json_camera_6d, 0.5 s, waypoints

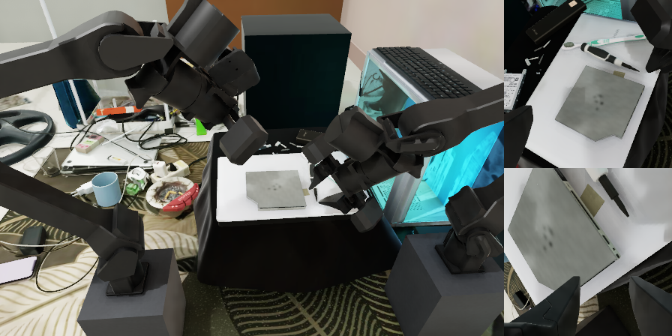R 133 51 647, -45 36 81, 57 82 -5, 30. L -10 -72 543, 54 22 81, 50 69 -52, 86. Camera 518, -1 -80 -60
{"right": {"position": [0.133, 0.051, 0.647], "rotation": [0.682, -0.447, 0.579, 0.575, 0.817, -0.047], "gripper": 0.030}, "left": {"position": [-0.010, -0.072, 0.543], "rotation": [0.676, -0.686, -0.269, 0.500, 0.695, -0.517], "gripper": 0.086}}

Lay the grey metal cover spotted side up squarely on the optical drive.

{"right": {"position": [0.135, 0.035, 0.630], "rotation": [0.687, -0.444, 0.575, 0.571, 0.819, -0.050], "gripper": 0.034}, "left": {"position": [-0.010, -0.072, 0.542], "rotation": [0.666, -0.693, -0.278, 0.500, 0.690, -0.523], "gripper": 0.086}}
